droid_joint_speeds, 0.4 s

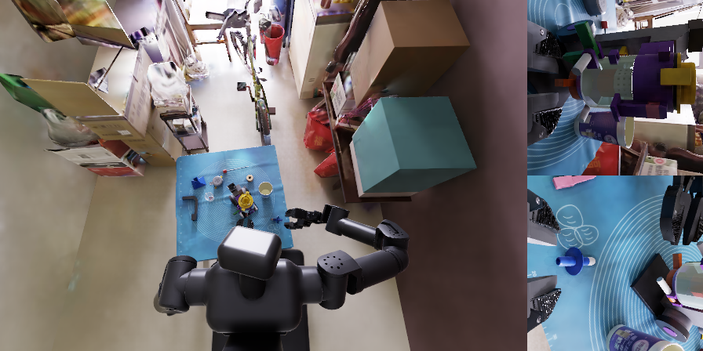R joints -45 -69 93 -111 -30 10 19, 278 -158 74, 10 62 -78, 99 -16 0, 34. L joints 13 29 -61 -84 10 -31 52, 274 73 82, 96 -11 -24, -11 -99 -2, 23. Camera 74 -34 1341, 35 0 -94, -2 -100 -1

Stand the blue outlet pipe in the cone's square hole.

[0.02, 0.05, 0.00, 0.06, 0.00, 0.00, -0.02, 0.57, 0.00, 0.00, 0.00, 0.00, 0.00, 0.00, 0.00, 0.72]
